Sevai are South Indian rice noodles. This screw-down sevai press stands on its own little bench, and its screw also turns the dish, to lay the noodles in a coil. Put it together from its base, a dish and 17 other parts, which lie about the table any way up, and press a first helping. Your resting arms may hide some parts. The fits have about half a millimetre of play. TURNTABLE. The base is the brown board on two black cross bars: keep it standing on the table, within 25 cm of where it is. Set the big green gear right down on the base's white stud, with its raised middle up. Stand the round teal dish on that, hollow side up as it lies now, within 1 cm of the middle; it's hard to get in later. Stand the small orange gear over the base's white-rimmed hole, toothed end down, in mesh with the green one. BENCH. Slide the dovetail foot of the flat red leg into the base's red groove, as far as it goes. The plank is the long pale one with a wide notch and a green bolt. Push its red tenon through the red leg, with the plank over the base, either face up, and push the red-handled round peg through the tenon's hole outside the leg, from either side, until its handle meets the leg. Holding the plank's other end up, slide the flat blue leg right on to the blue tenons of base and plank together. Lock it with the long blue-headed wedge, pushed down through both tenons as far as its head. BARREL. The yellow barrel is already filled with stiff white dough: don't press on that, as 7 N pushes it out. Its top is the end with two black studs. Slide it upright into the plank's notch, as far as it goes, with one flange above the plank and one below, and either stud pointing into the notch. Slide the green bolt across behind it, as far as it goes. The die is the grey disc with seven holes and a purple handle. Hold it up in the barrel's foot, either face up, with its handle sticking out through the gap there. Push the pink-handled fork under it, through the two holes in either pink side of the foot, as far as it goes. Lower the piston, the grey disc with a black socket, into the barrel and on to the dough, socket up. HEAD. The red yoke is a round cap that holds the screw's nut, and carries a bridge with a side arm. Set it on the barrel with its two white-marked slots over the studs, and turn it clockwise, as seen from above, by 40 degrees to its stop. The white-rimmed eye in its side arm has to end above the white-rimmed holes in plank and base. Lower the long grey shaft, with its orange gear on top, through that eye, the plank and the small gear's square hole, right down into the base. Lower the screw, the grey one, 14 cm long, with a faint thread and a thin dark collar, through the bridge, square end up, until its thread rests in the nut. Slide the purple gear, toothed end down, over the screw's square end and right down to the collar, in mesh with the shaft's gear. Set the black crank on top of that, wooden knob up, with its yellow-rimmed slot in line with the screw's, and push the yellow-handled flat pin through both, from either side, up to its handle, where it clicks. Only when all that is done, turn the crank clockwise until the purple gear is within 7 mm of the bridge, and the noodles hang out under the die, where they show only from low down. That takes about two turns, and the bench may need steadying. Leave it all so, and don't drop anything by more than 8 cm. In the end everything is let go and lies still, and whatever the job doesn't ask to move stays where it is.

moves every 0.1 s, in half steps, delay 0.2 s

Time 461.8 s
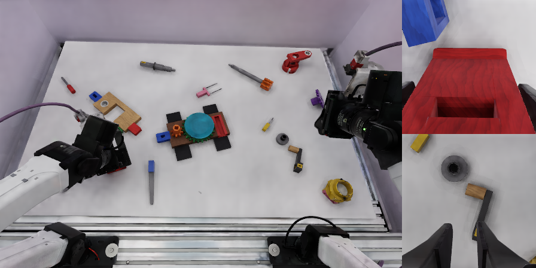C563 R581624326504571570600501494018 L438667311484587546594499535075

L502508508
L501506506
L503506503
L502506501
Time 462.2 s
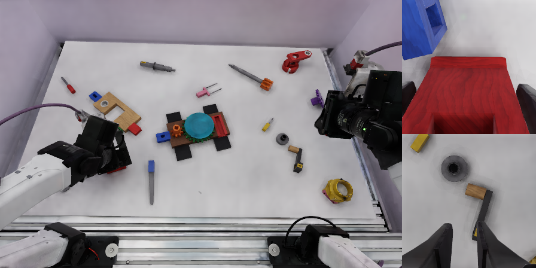C563 R581624326504571570600501494018 L438668312484587547594499534075

L500506500
L500506500
hold
hold
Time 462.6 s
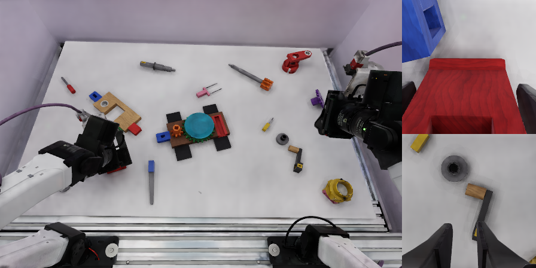C563 R581624326504571570600501494018 L438669312484587547594499534075

hold
hold
L500500500500498500460
L500500500500498500460
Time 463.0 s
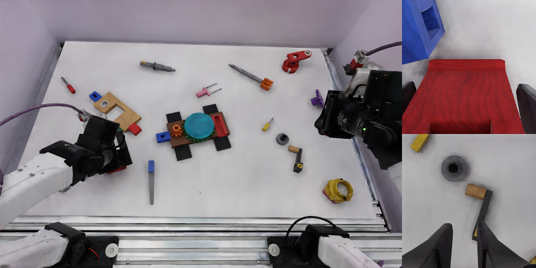C563 R581624326504571570600501494018 L438669312484587546594499533075

L500500500500498500460
L500500500500498500460
L500500500500498500460
L500500500500498500460
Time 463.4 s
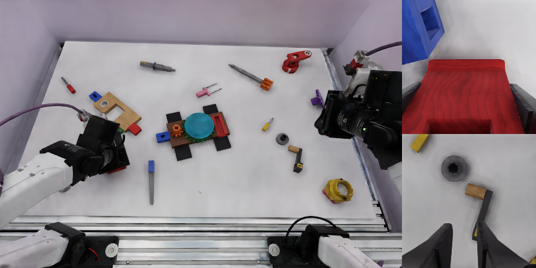C563 R581624326504571570600501494018 L438669312484587546594499533060

L500488500
L500476500
L500458498
L500440500
L501428504
L502424508506500499490
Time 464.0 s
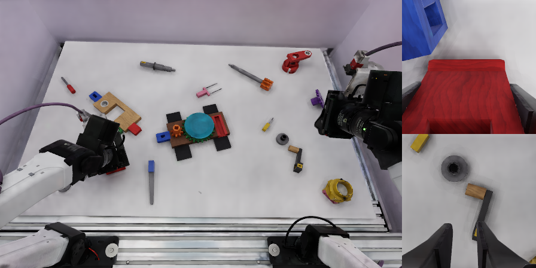C563 R581624326504571570600501494018 L437668311484588544594501533060

L501442504
L500462500
L500474500
L500478502
